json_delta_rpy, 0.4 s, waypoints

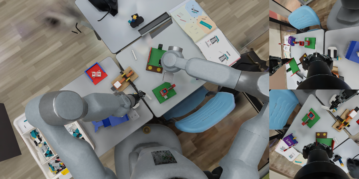R 533 -120 150, 24 -8 -97, 31 95 0, 5. L 381 15 98, 25 -46 -85, -42 74 -52, 7. Camera 257 85 1165, 14 -2 -99, -10 -100 0

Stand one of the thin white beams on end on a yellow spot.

{"right": {"position": {"x": 0.0, "y": 0.0, "z": -0.3}, "rotation": {"roll": 0.1, "pitch": 0.0, "yaw": -0.1}, "grip": 0.00}, "left": {"position": {"x": 29.4, "y": -1.8, "z": 0.4}, "rotation": {"roll": 5.8, "pitch": -12.0, "yaw": -12.5}, "grip": 0.00}}
